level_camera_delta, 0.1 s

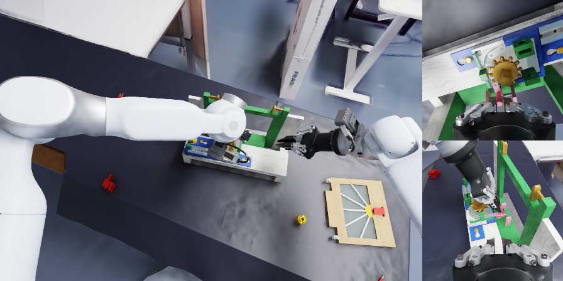R 205 711 342, -63 71 32, 45 0 89, 13. L 94 776 406, 21 91 36, -86 0 50, 10. Camera 898, 0 90 44, 100 0 0

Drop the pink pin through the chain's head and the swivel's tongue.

R500500500500500500499 L500504500500500500490
